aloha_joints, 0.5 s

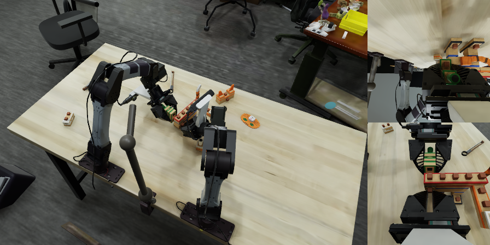R joints 20 93 44 3 -47 -37, 310 15 86, 19 85 -49, 98 -22 -1, 13. L joints -6 113 85 -70 42 -79, 327 90 84, -16 -66 -74, 97 -23 0, 31. Camera -382 -345 1064, 56 29 -78, 47 -88 0
[-0.096, 1.970, 1.490, -1.227, 0.732, -1.370, 0.33, 0.354, 1.626, 0.776, 0.046, -0.824, -0.645, 0.14]

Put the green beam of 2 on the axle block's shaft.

[-0.139, 1.900, 1.392, -1.122, 0.811, -1.437, 0.00, 0.369, 1.622, 0.787, 0.091, -0.854, -0.648, 0.00]
